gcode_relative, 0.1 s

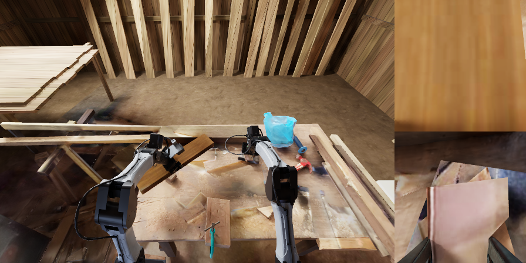R 597 -237 60, 47 -5 -88, -9 -100 1, 43. L 446 178 144, 44 -45 -78, -76 -65 -5, 85. Camera -81 28 899, 70 5 -71, 6 -100 -1

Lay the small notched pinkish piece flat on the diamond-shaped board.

T1 G91 G1 X0.0 Y0.0 Z0.0 A0.0 B0.0 C0.0 S38.9
T2 G91 G1 X0.0 Y0.0 Z0.0 A0.0 B0.0 C0.0 S43.1
